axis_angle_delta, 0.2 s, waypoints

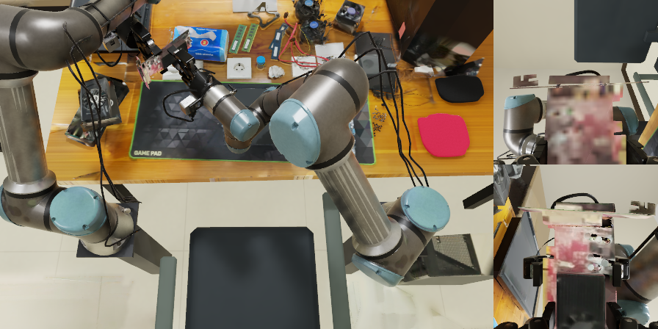R 439 214 249, 75 66 -1, 0 0 100, 53. L 422 249 245, -75 -66 0, 0 0 -100, 76. Camera -254 5 1121, 38 1 -92, 0 -100 -1

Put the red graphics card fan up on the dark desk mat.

right position: 0.1 0.0 -0.2; rotation: -0.16 -0.41 -0.90 0.3; gripper: 0.6
left position: 0.0 0.0 0.0; rotation: -0.49 -0.80 0.34 0.3; gripper: 3.6
